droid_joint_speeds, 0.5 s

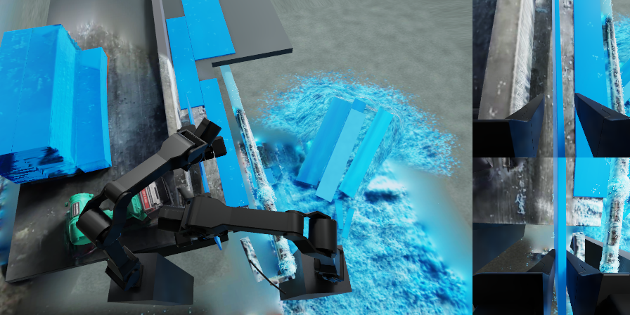R joints 79 107 100 -81 11 66, 100 35 155, 20 -2 -98, 21 -98 6, 5. L joints -40 102 85 -51 -22 -50, 357 89 145, 51 6 -86, 23 -97 7, 32. Camera -108 -42 953, 48 0 -88, -4 -100 -2

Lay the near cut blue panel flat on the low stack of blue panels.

[0.00, 0.00, 0.00, 0.00, 0.00, 0.00, 1.00, 0.00, 0.01, -0.09, 0.09, 0.00, -0.01, 1.00]
